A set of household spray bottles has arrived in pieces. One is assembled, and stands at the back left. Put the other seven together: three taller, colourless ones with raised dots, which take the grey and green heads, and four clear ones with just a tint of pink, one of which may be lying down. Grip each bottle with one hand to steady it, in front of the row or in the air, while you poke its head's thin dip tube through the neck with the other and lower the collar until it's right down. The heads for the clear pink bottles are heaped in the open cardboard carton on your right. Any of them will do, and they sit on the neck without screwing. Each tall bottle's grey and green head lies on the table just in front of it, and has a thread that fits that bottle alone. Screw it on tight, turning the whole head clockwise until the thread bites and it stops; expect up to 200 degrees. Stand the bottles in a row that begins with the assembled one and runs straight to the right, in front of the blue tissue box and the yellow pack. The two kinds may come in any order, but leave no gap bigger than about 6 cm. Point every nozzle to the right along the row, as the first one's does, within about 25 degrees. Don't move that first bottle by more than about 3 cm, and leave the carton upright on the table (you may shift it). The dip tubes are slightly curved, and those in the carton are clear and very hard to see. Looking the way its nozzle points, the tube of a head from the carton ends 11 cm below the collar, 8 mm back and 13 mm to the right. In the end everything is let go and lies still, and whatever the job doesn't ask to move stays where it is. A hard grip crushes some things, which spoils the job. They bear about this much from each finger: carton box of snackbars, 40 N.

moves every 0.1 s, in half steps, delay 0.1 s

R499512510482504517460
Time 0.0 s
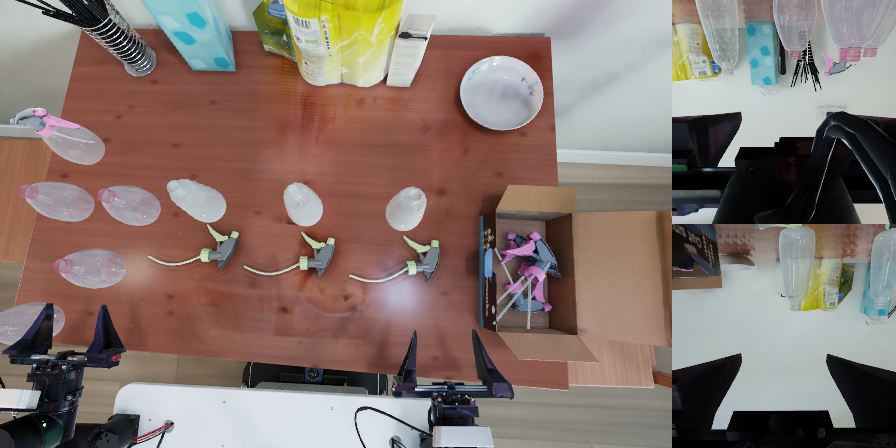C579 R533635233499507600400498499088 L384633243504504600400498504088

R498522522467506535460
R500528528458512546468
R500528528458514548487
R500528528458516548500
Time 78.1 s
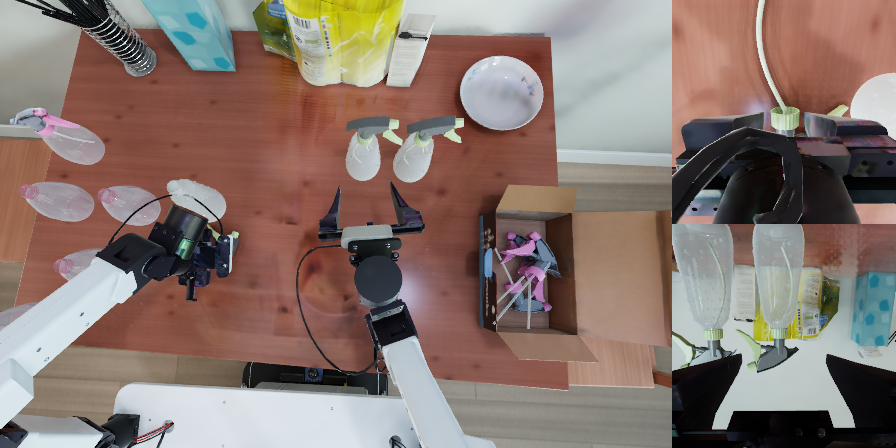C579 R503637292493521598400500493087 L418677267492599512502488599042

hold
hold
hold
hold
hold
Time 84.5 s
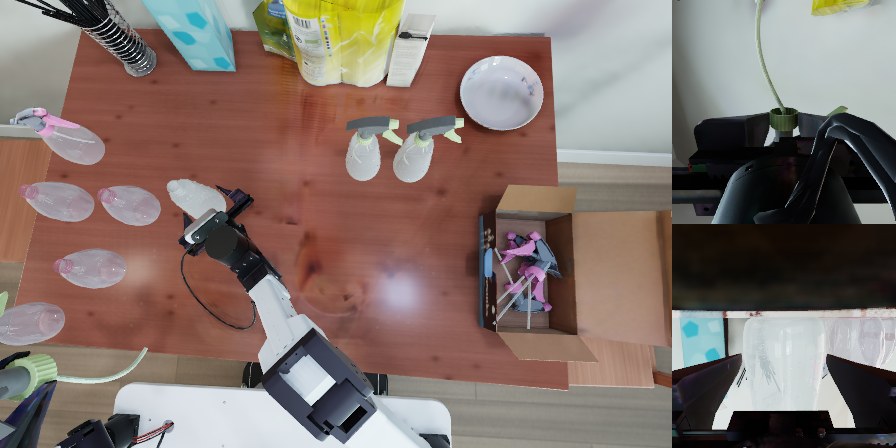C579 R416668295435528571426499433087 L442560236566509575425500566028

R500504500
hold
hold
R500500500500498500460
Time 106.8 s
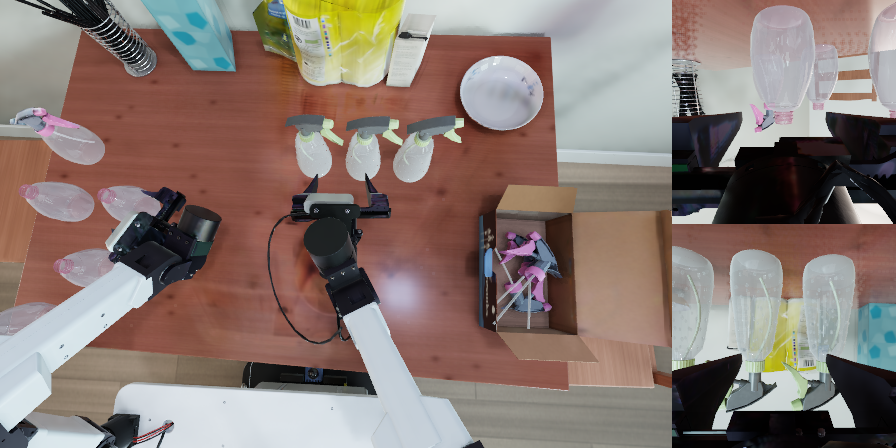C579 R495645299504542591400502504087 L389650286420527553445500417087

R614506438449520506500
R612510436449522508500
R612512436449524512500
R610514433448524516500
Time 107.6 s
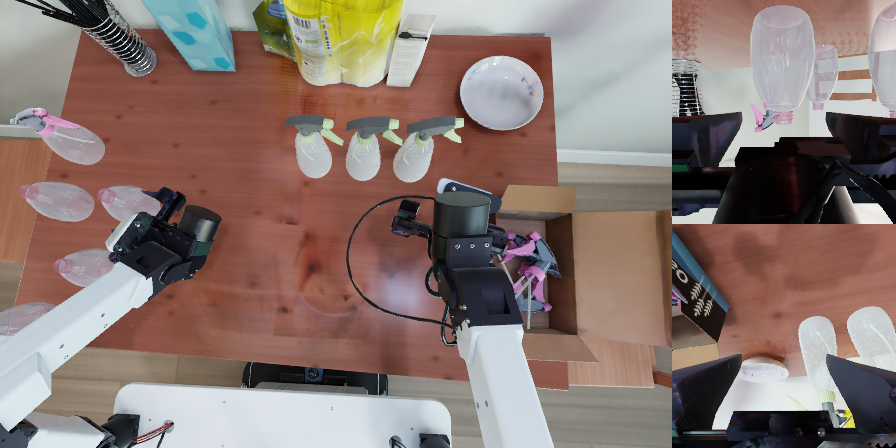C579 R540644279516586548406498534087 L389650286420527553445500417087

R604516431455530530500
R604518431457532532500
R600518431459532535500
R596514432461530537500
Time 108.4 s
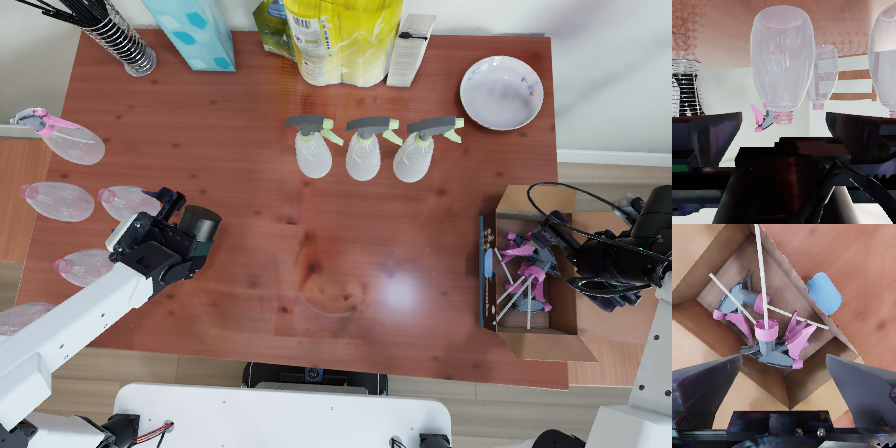C579 R583647259488599504433489574087 L389650286420527553445500417087

R483496492495496508500
R486498495
R495500493
R496498496
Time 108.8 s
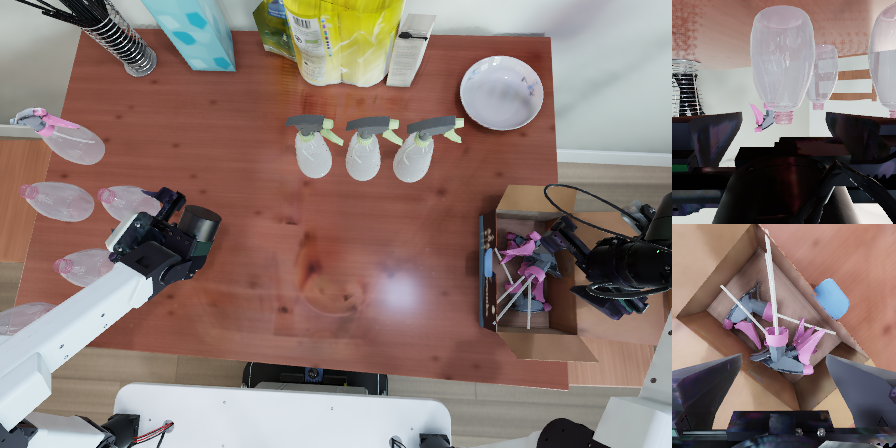C579 R583647258484599501434489574087 L389650286420527553445500417087

R496498496
R496500496
hold
hold
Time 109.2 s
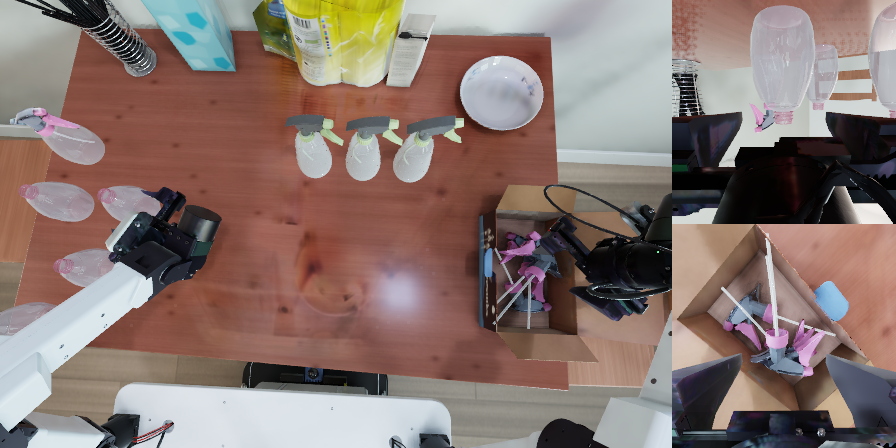C579 R583647257483599500434489574087 L389650286420527553445500417087

hold
hold
R500528500498500500460 L483522511
R500554500498500500460 L468542521
R504544504500502498469 L474534520
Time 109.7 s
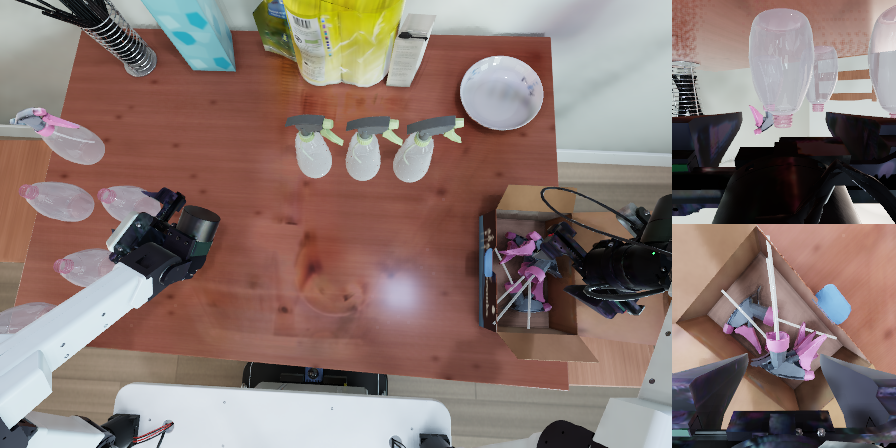C579 R582650256482598499434489574064 L387652287419526553445499416087

R505534507502502496489 L480528522
R504530504 L480530522
R504534504 L474536522
R503520506 L487520515
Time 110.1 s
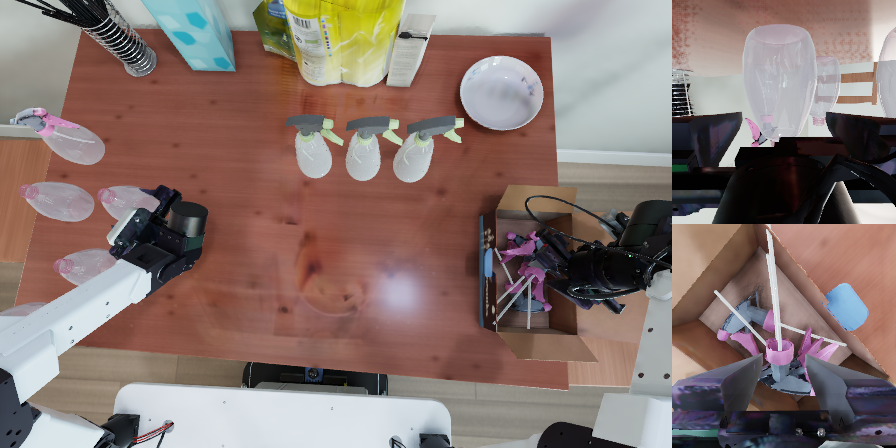C579 R582657256483598499434489574044 L382658290419526552446499416087

R504518504 L491516513
R502520502 L489518513
R502520502 L487520511
R504514504 L491514509
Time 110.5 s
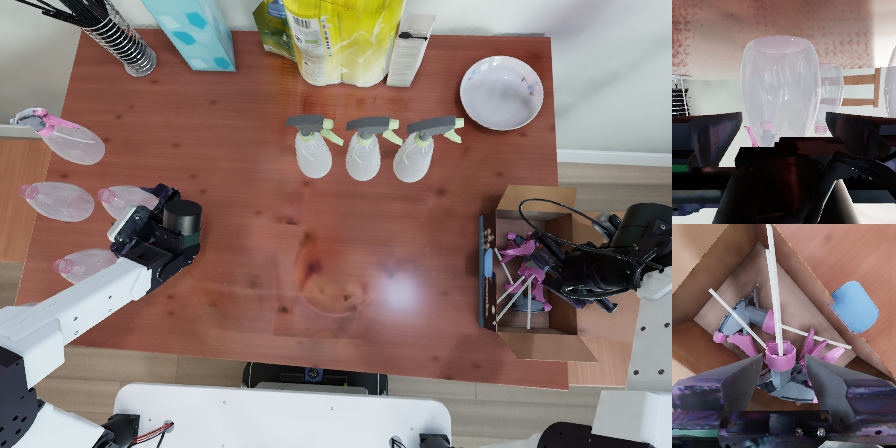C579 R582660256483599499434489574044 L380661292419526552446499416087

R504510502 L493512509
R502506502 L493514509
R502504502 L491514509
L491514509
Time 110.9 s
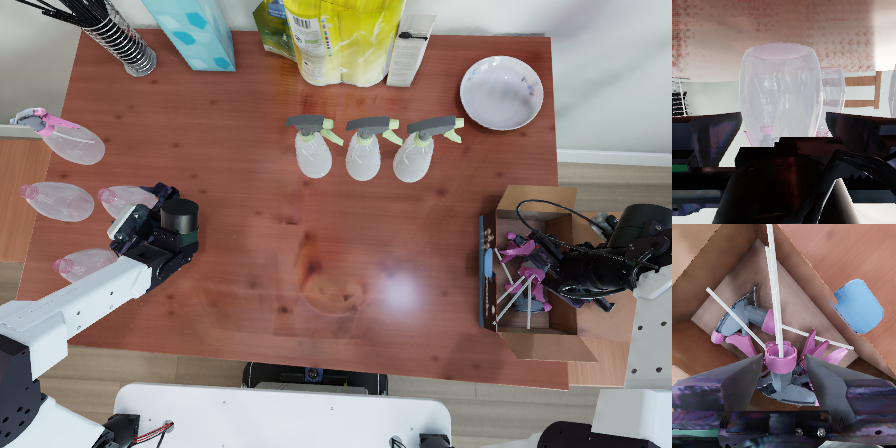C579 R582661257483599500434489574044 L378663293419526552446499416087

L493512507
L497508506
L502504504
L500504504
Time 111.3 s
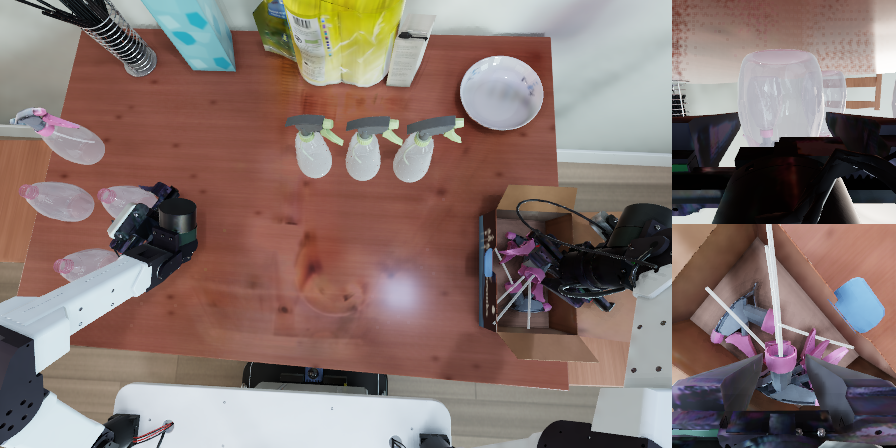C579 R582661257483599500434489575044 L377665294419526552445499416087

L500504502
hold
hold
hold
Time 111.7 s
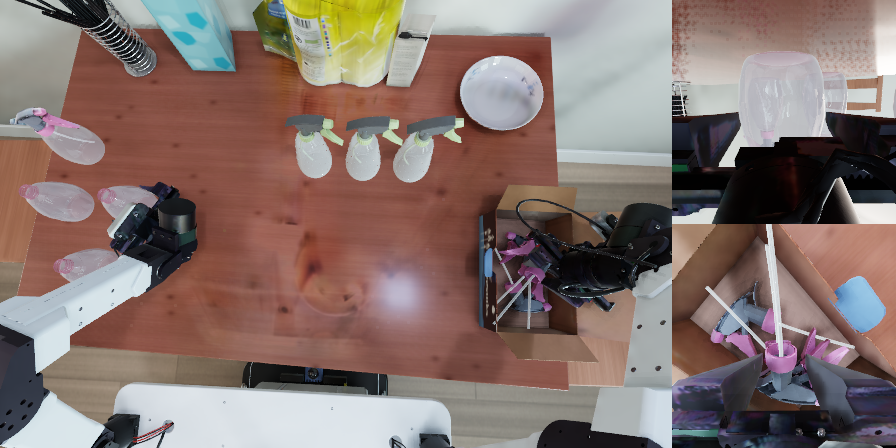C579 R583662257484599500434489575044 L377665294419527553445500417087

hold
R500500500500500500460 L500500500500502500460
R500500500500500500460 L500500500500500500460
R500500500500500500471 L500498502500500500460
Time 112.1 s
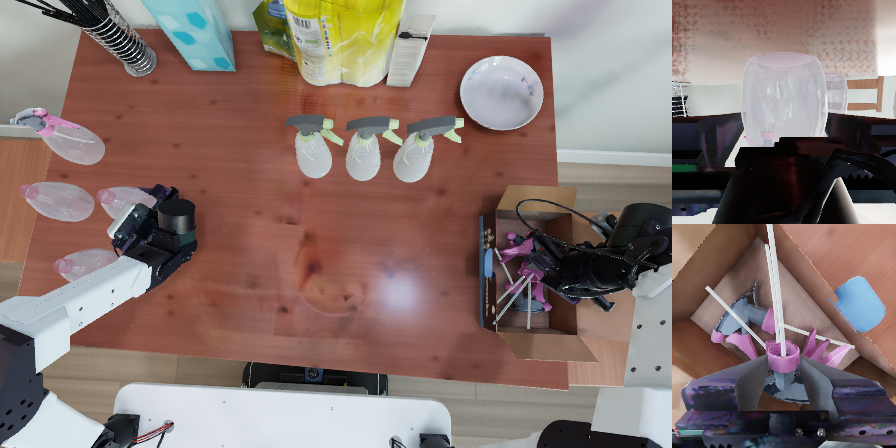C579 R583662257484599499434489575029 L377665294420527553445499417078

R500500500500500500472 L500498500500500500460
R500500500500500500472 L500498500502500500460
R500500500500500500472
R508478503 L504472500500502500490
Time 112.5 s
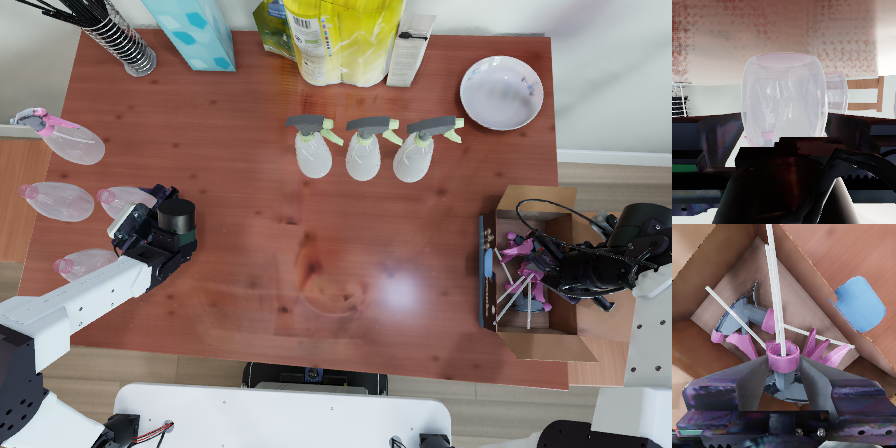C579 R583662257484599499434489575029 L377665294420527553445500417077

R515456507 L506444499500506500490
R516438503500498502490 L525446490500522500490
R510434497 L544466484500540500490
R463440491516484505490 L566486480500558502490
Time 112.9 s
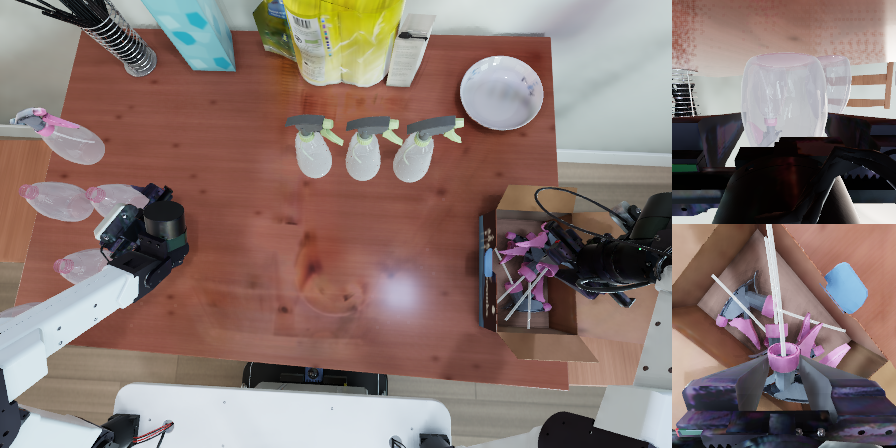C579 R586653259485599501434489575029 L379658292424527560438500421077

R419448489533470509490 L578488481502566500490
R392448498551458509490 L584488479504570500490
R385450506557454509490 L584488479504572500490
R385452506559452509490 L584488477504572500490
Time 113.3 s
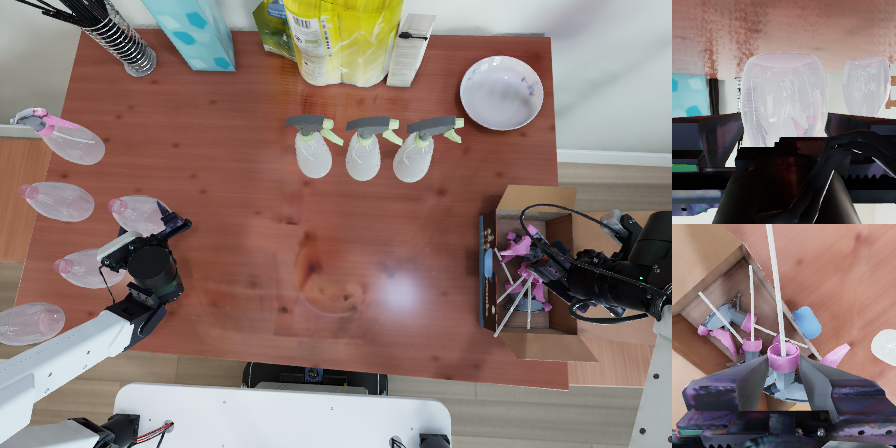C579 R571643256479596516423473559029 L392658287454529584412499452077

R385452506559452509490 L586486476504572498490
R387452506557452509490 L587486474504572498490
R389450504557450511490 L587488472504574498490
R387448502557448511490 L585488471504574500490
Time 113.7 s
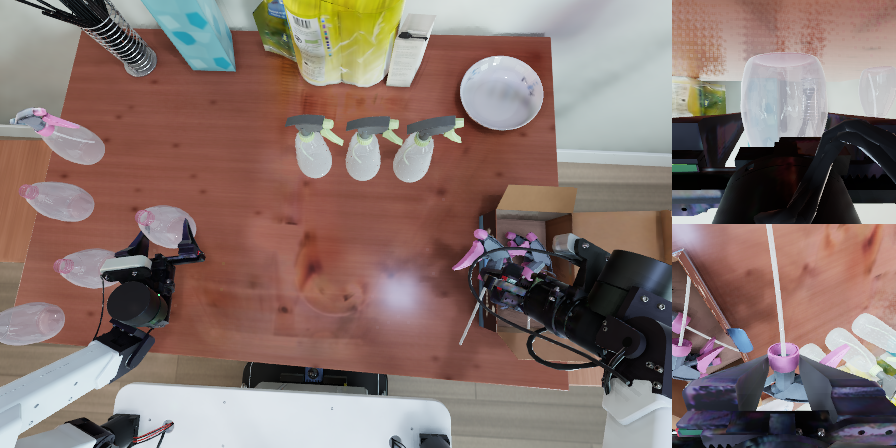C579 R549636255465585539414454523029 L406658281495529595400501494077

R388448500557448511490 L585488467506574501490
R388448500557448511490 L585488465506574499490
R390446498557448513490 L586490463504574498490
R390446496557448513490 L586488461504574498490
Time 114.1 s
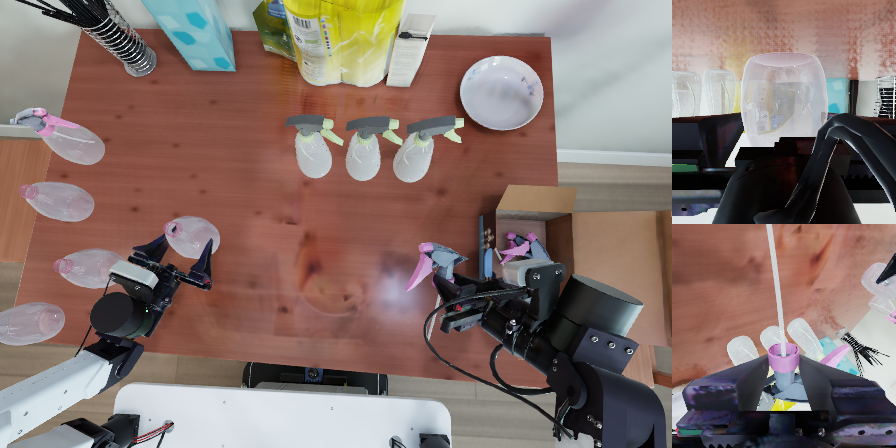C579 R529628253446567550417448480029 L421658275537529588408502538077

R390446496557448513490 L586490459504574498490
R390444494557448515490 L584492459504574498490
R390444492557448515490 L580496457504572500490
R392444491557448515490 L578496455504572500490
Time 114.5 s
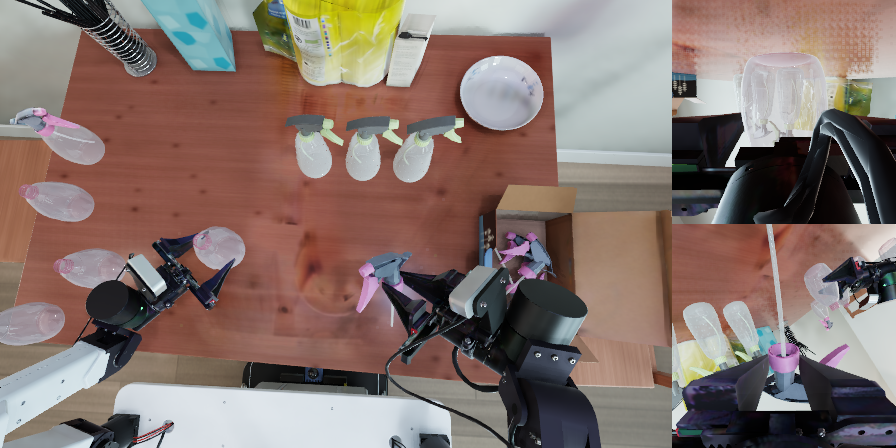C579 R509620252425546547434454440029 L436657269572528563434503575077

R395444489557448515490 L578498453502574500490
R395444489555448517490 L576500453502574500490
R397446487555448517490 L577500449500574500490
R397446485555448517490 L573502448500572500490
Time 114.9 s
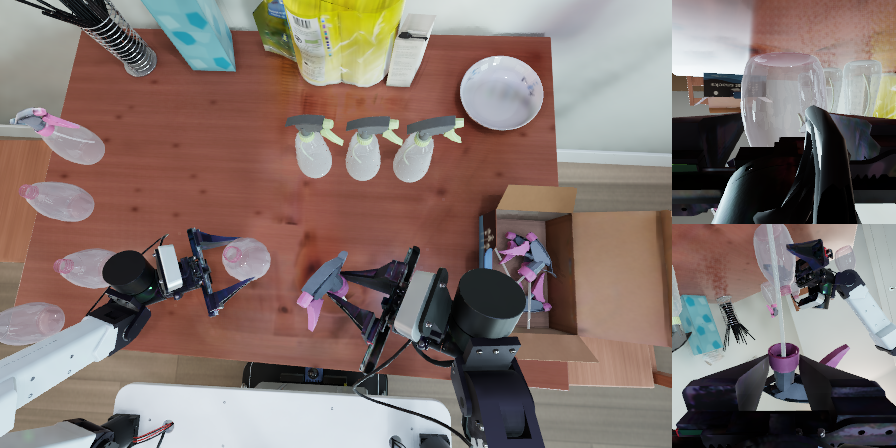C579 R489613250409526532461473412029 L450656263593527527472502596077

R399446483555446519490 L569504448500572500490
R437460488539466513490 L552520456500558500490
R477478492520484506490 L538536461498544498490
R499488494508496503490 L518544476498524498490
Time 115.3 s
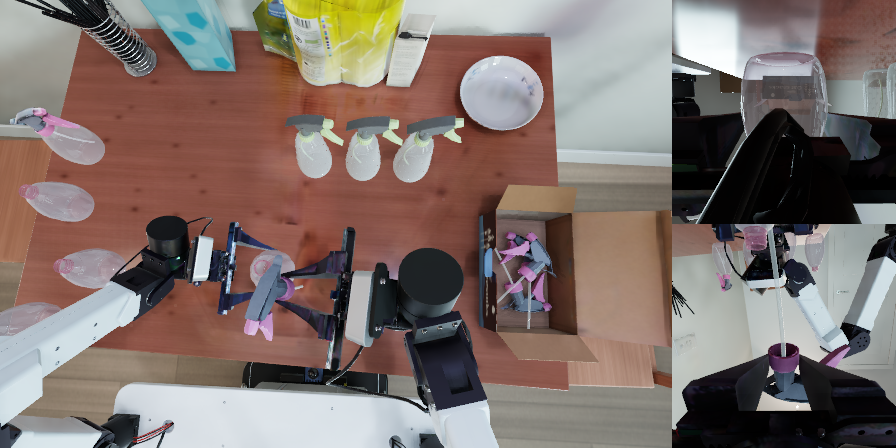C579 R474607249402513512487493401029 L462658256595528490510502599077

R501490492506496503490 L507538485500512498490
R501494494504496502490 L503530492502506496490
R501492494 L505526494502504496490
R500494496 L502518496
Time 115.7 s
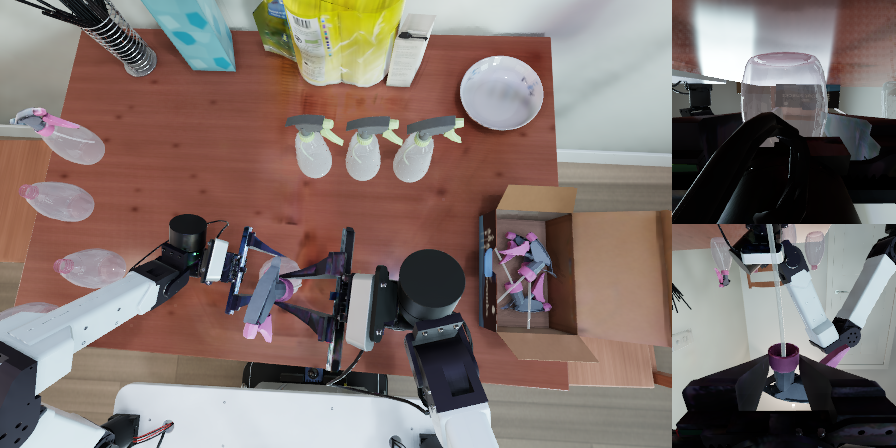C579 R474606249401512512488495401029 L463665254595527482518501598077

R500496498 L500516496
L498516496
L498516496
L498516496
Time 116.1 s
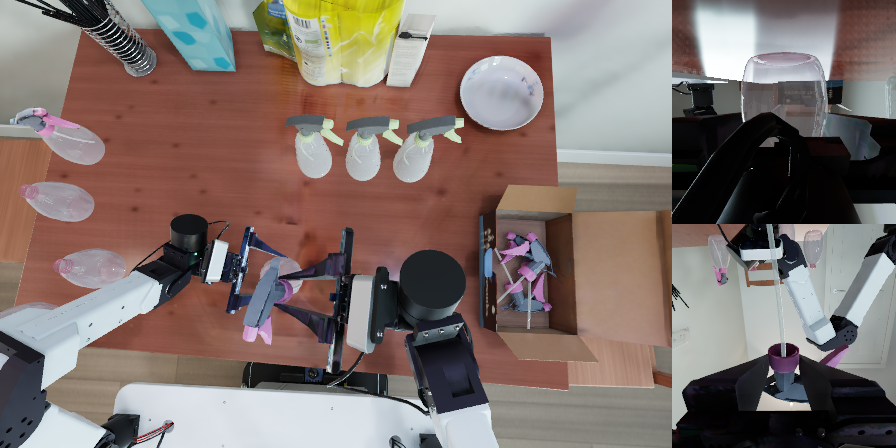C579 R474605248401511511489496401029 L464665254595525482519499598077

L498516496496498504490
L500514496496498504490
L500514498495498506490
L498514498495498506490
L498514498495498506490
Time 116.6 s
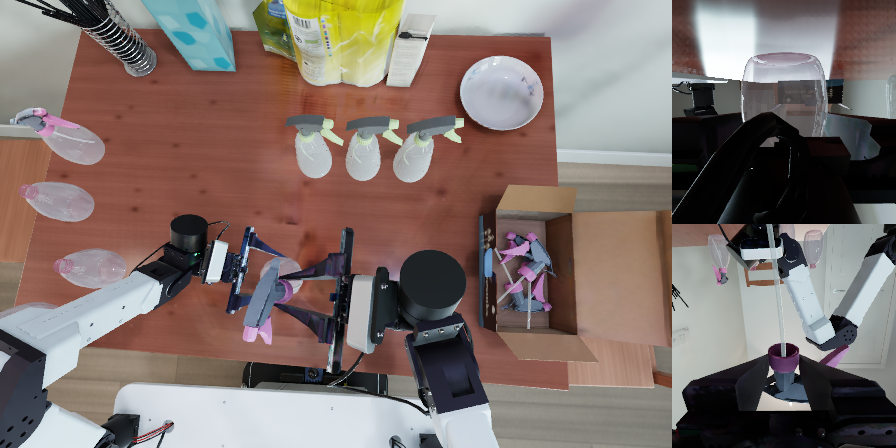C579 R474605248401511511489496401029 L464665254595524481519499598077

L498514498497498506490
L498514498495498506490
L498514498495498506490
L498514498495496506490
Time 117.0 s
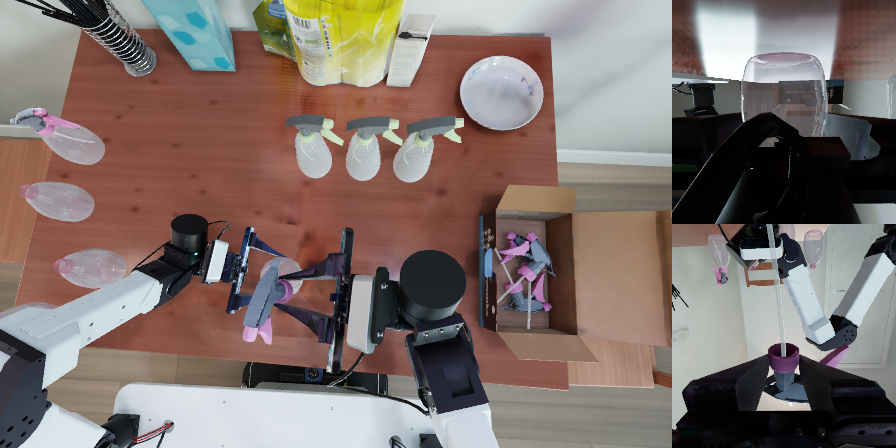C579 R474605248401511511489496401029 L464665254595525481520499598077

L498514498495496506490
L498514498495496506490
L498514498495498506490
L498514498495498506490
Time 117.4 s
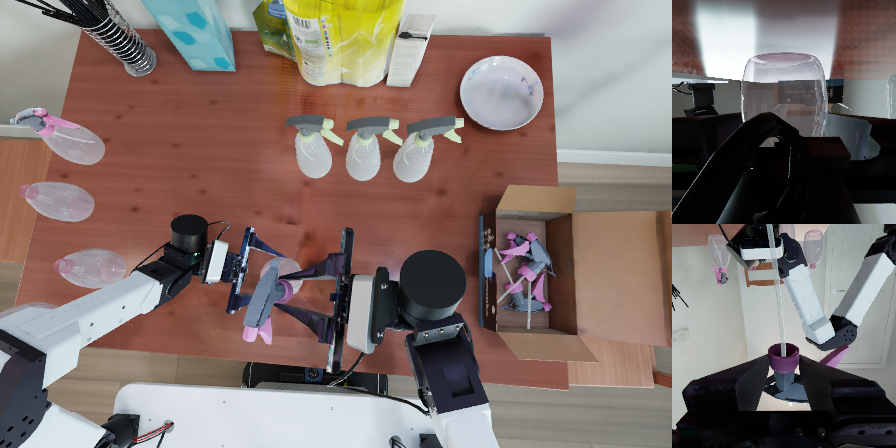C579 R474605248401511511489496401029 L464665254595524481520499598077

R475506506 L498514498495498506490
R451510514500498500490 L498514498495496506490
R436516520 L498514498495496506490
R436516524500500500490 L498514498495498506490
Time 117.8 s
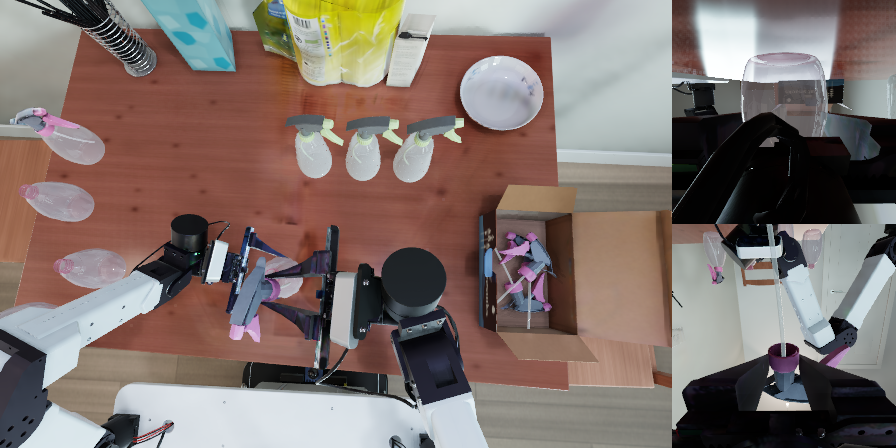C579 R468606249401511509491497400029 L464665254595524481520499598077

R450522520 L498514498495498506490
R467528515 L498514498495498506490
R483540509498502498490 L498514498495496506490
R491550507 L498514498495496506490
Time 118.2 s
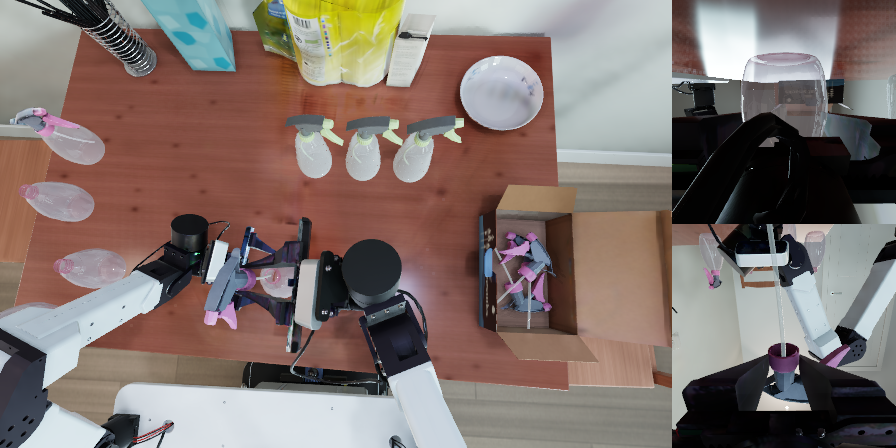C579 R459611252401511508492497400029 L464665254595524481520499598077

R493564507499502492490 L498514498495496506490
R493570509499502490490 L498514500495498506490
R493574507497502486490 L498514500495498506490
R495572506497502484490 L498514498495496506490
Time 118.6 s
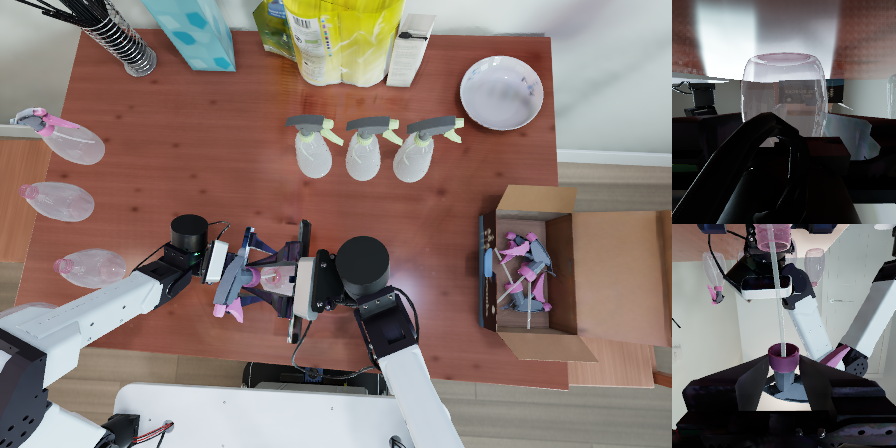C579 R458622253402516508492496400029 L464665254595524481520499598077

R498552504499502488490 L498514498495496506490
R500546502499502488490 L498514500495496506490
R500540502497502488490 L498514500495496508490
R502540502497500488490 L498514500495496508490
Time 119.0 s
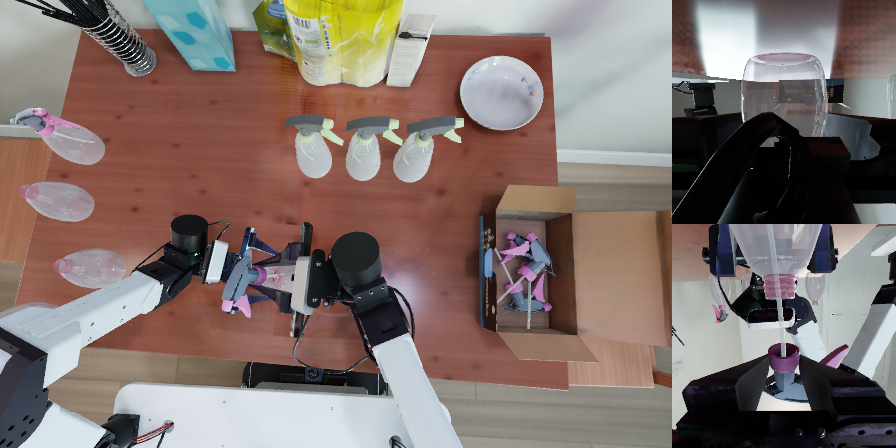C579 R458631254403523508491496401029 L464665254595524481520499598077

R502532502497500492490 L498514500497496506490
R502528500499502494490 L498514498497496506490
R502524502499502494490 L498514500497496506490
R502522502 L498514500495496506490
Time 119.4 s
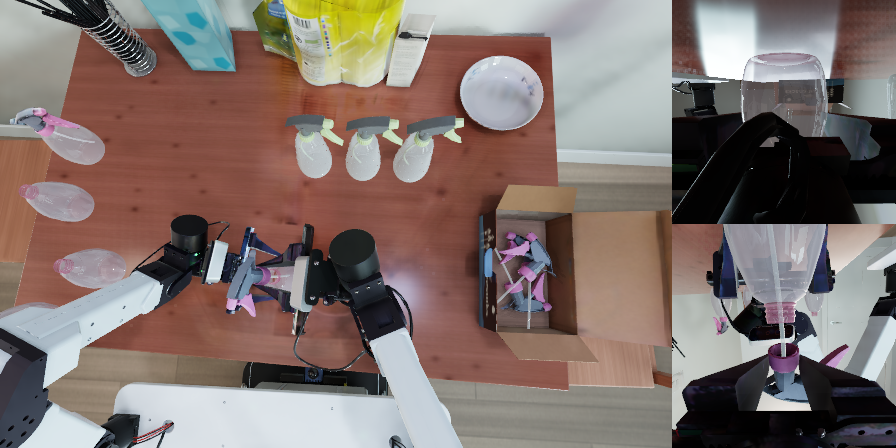C579 R458636254404527507491495401029 L464665254595524481520499598077

R502522502499502494490 L498514500495498506490
R504522500 L498514500495498506490
R504522500 L498512500497496506490
R502516500 L498514500497496506490
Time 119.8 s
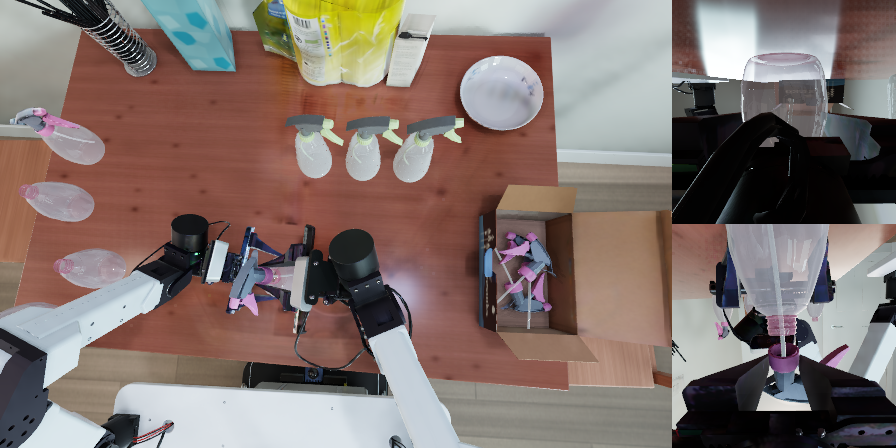C579 R458639254405529508491495401029 L464665254595524481520499598077

R502508502 L498514500495496506490
R502506502 L498514500495496506490
R502506502 L498512500495496506490
R500506502 L498512500497496506490
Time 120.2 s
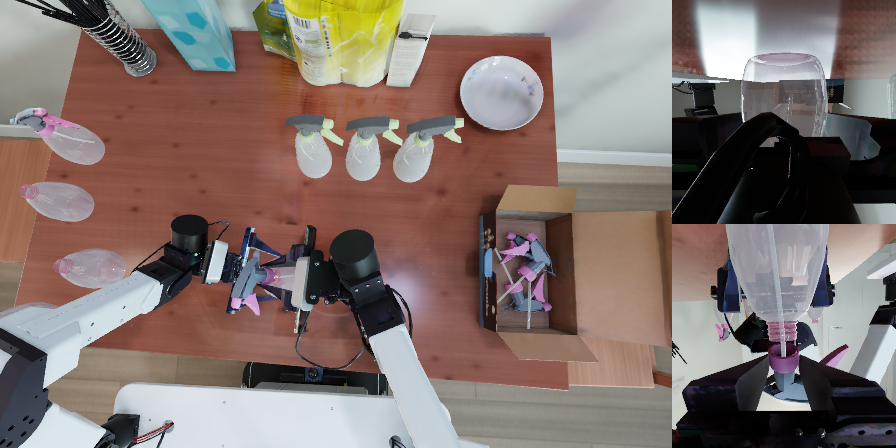C579 R459640254405529508490495401029 L464665254595524481520499598077

R500506500 L498514500495496506490
L498514500495496506490
L498512500495496506490
L498512500495496506490
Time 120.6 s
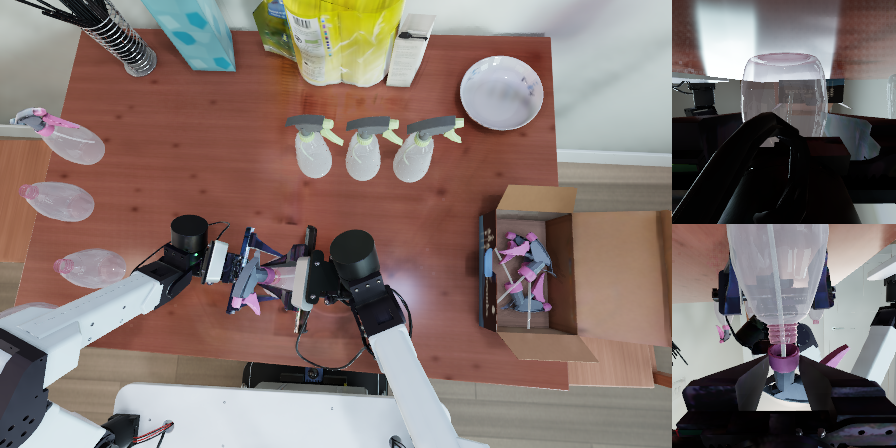C579 R459641254405530508490495401029 L464665254595524481520499598077

L498514500495498506490
L498514500495498506490
L498514500497496506490
L498512500497496506490
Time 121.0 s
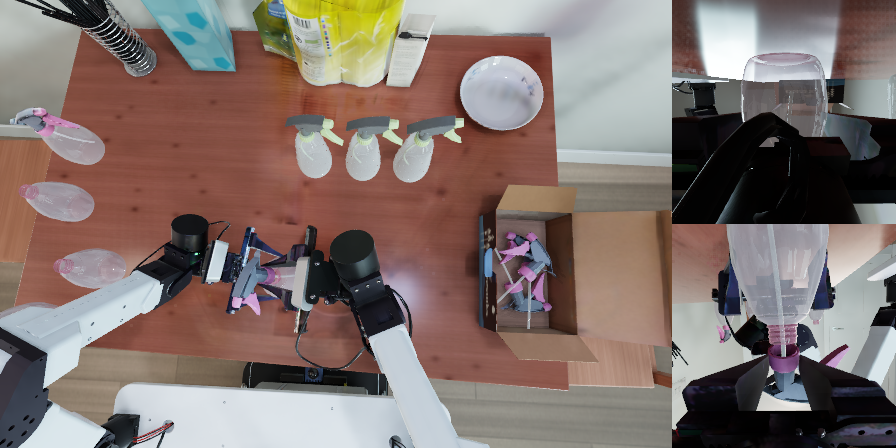C579 R459641254405530508490495401029 L464665254595524481520499598077

L498514500497496506490
L498514500495496506490
L498514500495496506490
R498506504497500488490 L498514500497496506490
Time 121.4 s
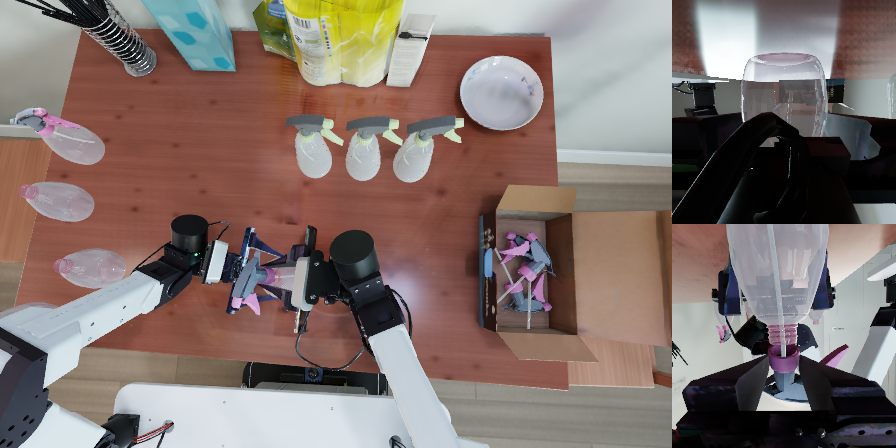C579 R459641254405530508490495401029 L464665254595524481520499598077

R497512506494500477490 L498514500497496506490
R500520502494500479490 L498514500495496508490
R502530496495498488490 L498514500495496508490
R508524497 L498514500497496506490
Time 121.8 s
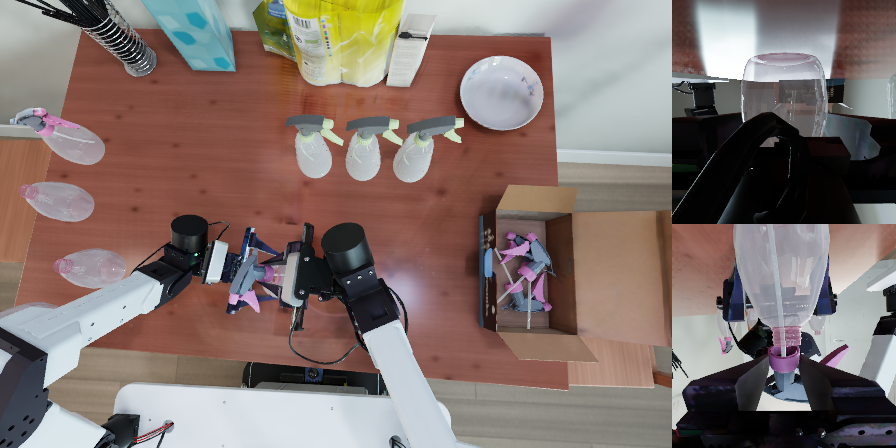C579 R458642255408539507489494401029 L464665254595524481520499598077

R512512497 L498514500497496506490
R518508496 L498514500495496506490
R523508494 L498514500495496506490
R522510496497502508490 L498514500495496506490
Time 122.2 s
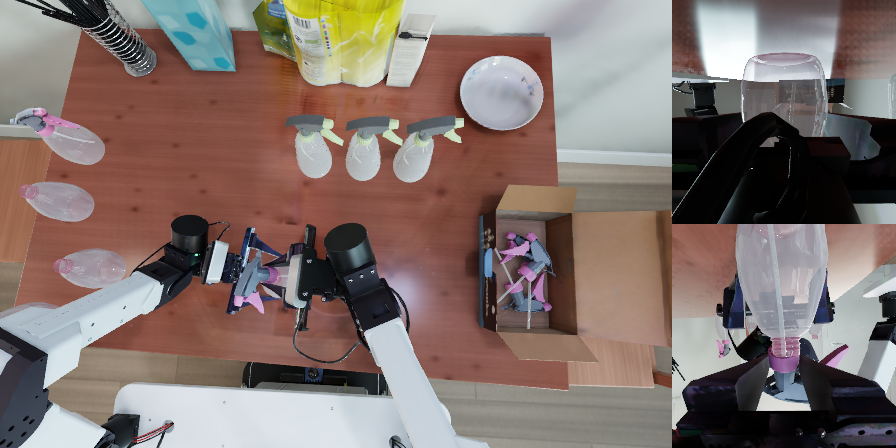C579 R459644254408539506491495401029 L464665253595524481520499598077

R518512500499504514490 L496514502497496506490
R512508503500504522490 L496514504497496506490
R508506505500504526490 L494514503497496508490
R508504505502502528490 L494514503495496508490
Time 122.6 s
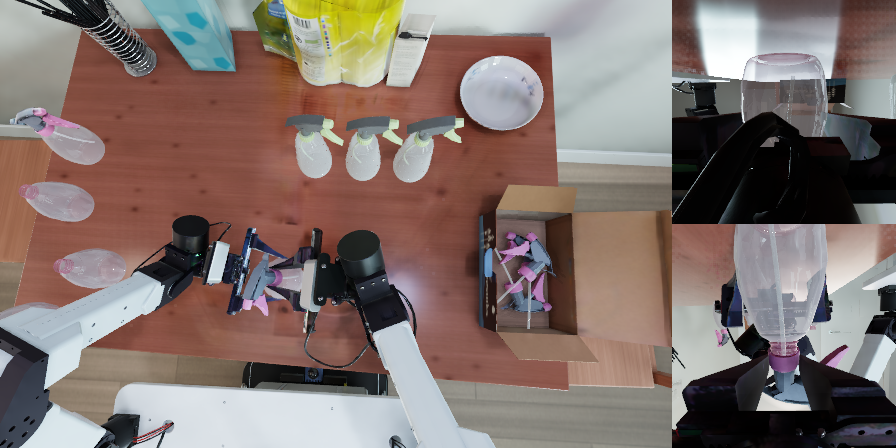C579 R461645253405529507492497400029 L464665253595524480521499598077

R506502505501502530490 L494514503495494506490
R505500507501502530490 L494514503497494506490
R505500507501504530490 L494514503497494506490
R503496506504504528490 L496514504497496506490
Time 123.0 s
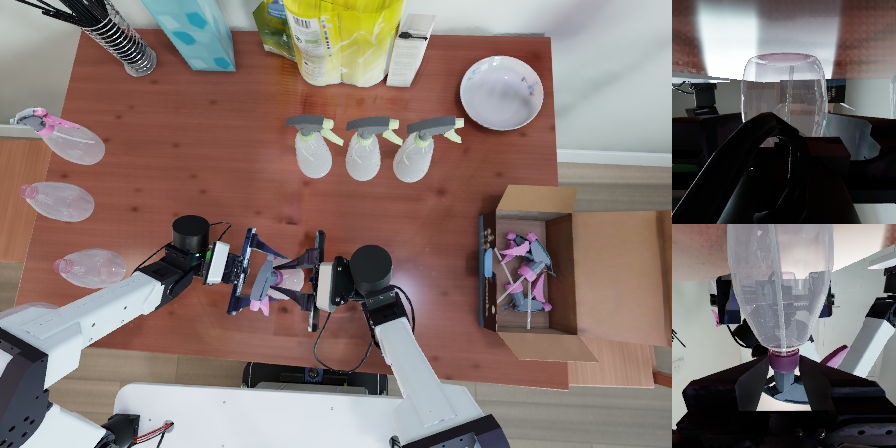C579 R461646253401510507493497400029 L464665253595524480521499598077

R502496504504504526490 L496514504497496506490
R498496504502502518490 L494514503495496506490
R496502504499502508490 L494514503495496506490
R494504503 L496514504497496506490
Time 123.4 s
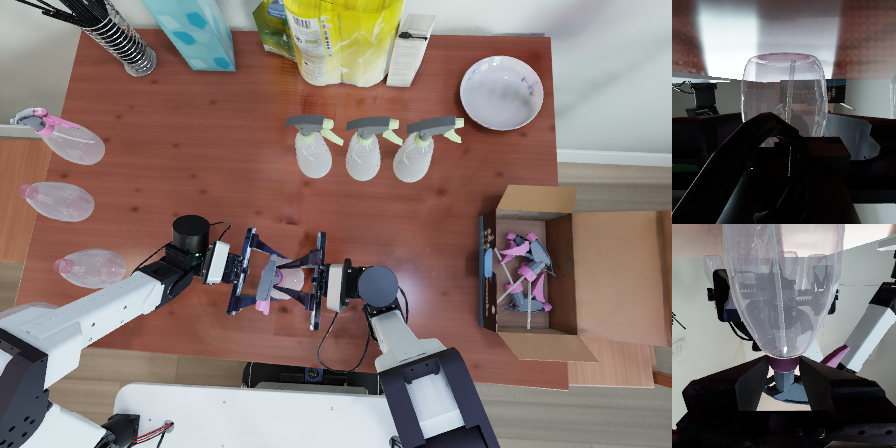C579 R461647253400497508492498400029 L464665253595524480521499598077

R496504504 L496514504497494506490
R497504506 L496514504497494506490
R497504506 L496514504497494506490
R497504506 L496514504497496508490
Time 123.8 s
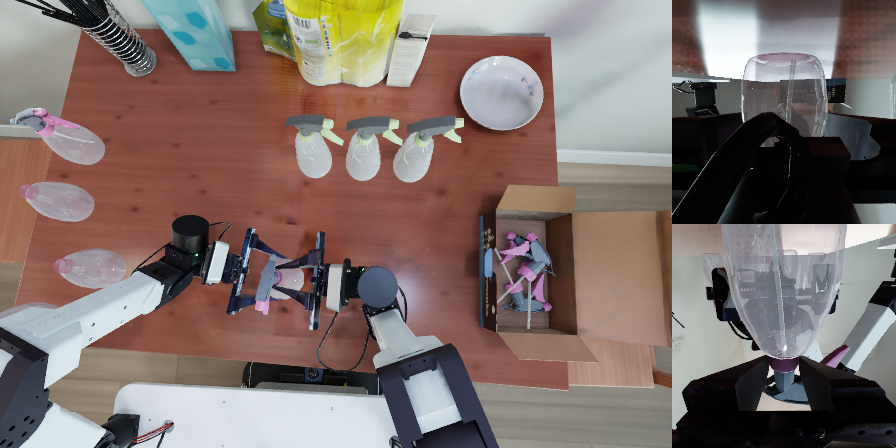C579 R461647253400496507493499400029 L464665253595524480521499598077

R499504506 L496514504497496508490
R499504506 L496514504497496508490
R499504506 L496514504497494506490
R499504506 L496514504497494506490
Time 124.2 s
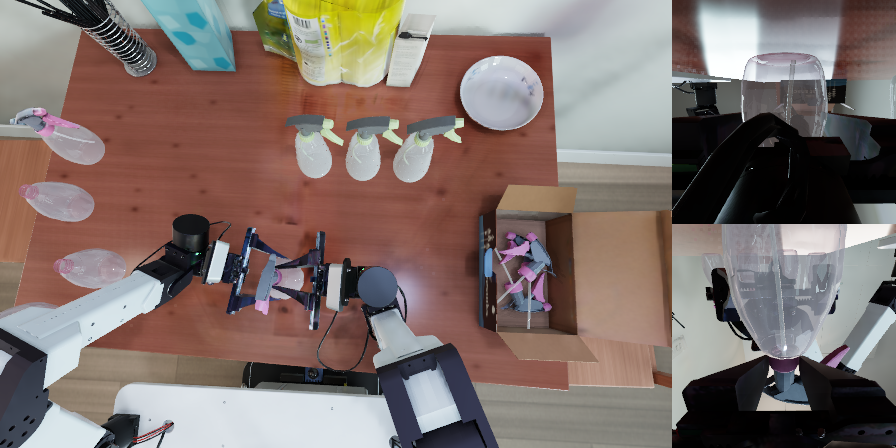C579 R461647254400496507493498400029 L464665253595524480521499598077

R502504504 L496514504497494506490
R502502504 L498514502497496506490
R500502502 L498514502497496506490
L498514502497496506490
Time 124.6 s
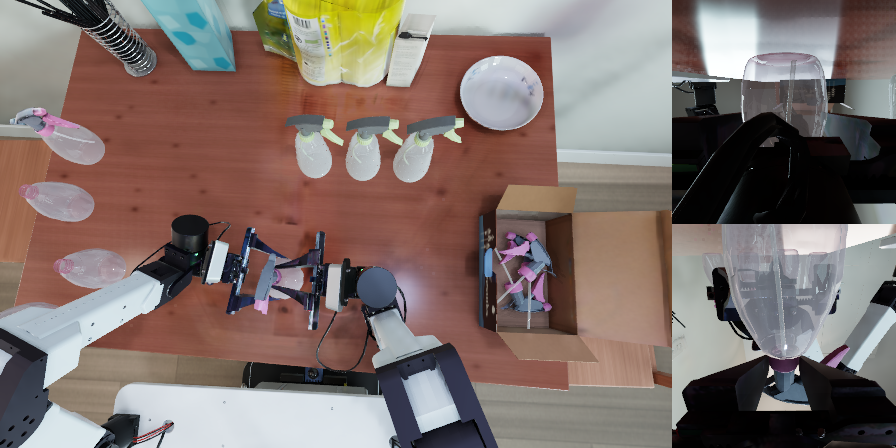C579 R461646254400496508492499400029 L464665253595524480520499598077

R500502502 L498514502497496506490
L498514502497496506490
L498514502497496506490
L498514502497496506490
L498514502497496506490
L498514502497496506490
L498514502497496506490
R500502502500500500515 L498514502497496506490
R500502502500500500515 L498514502497496506490
R500502500500500500513 L498514502497496506490
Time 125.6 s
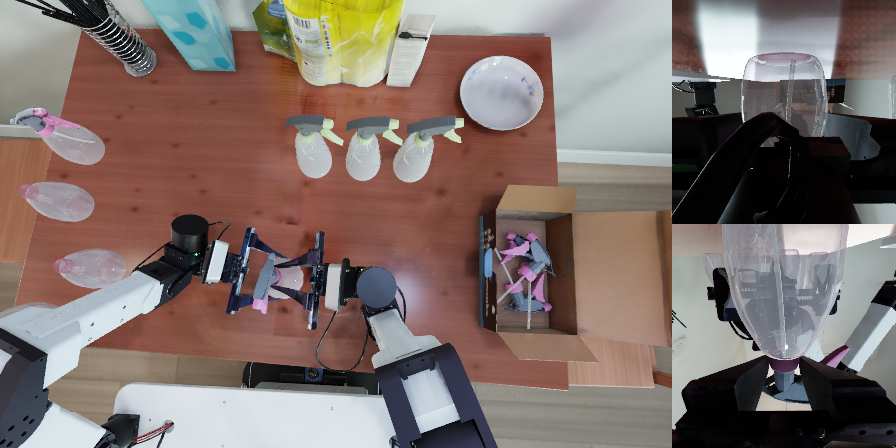C579 R461647255401496510490497401036 L464665253595524480520499598077

R501498490502494500500 L498514502497496506490
R501496488502494500500 L498514502497496506490
R501496490502494500500 L498514502497496506490
R501496490504494500500 L498514504497496506490
